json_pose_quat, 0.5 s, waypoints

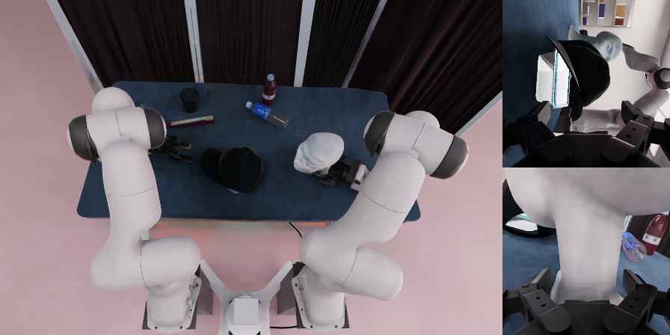R 453 -288 44, 47 87 -13, 87 -43 25, 85. L 460 225 107, -24 -97 -5, 2 -6 100, 85. Camera -149 14 1092, 49 -2 -87, 0 -100 3
{"right": {"position": [0.453, -0.288, 0.044], "rotation": [0.261, -0.593, -0.464, -0.604], "gripper": 0.085}, "left": {"position": [0.460, 0.225, 0.107], "rotation": [0.681, 0.722, -0.076, -0.096], "gripper": 0.085}}

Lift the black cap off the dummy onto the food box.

{"right": {"position": [0.426, -0.331, 0.060], "rotation": [0.272, -0.589, -0.462, -0.605]}, "left": {"position": [0.466, 0.259, 0.127], "rotation": [0.671, 0.727, -0.083, -0.117]}}
